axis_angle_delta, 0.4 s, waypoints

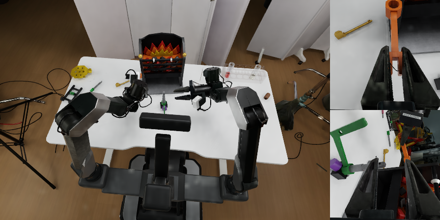R 343 -37 177, -8 97 -23, 35 24 90, 31. L 389 157 156, 87 6 -50, 6 -100 -1, 16. Camera -163 -15 902, 50 3 -87, 8 -100 1

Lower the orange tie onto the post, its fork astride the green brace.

right position: 0.8 2.2 1.6; rotation: 0.55 -0.83 0.05 14.3; gripper: 3.1
left position: -4.7 -6.5 3.6; rotation: -0.15 -0.08 -0.99 6.2; gripper: 0.0
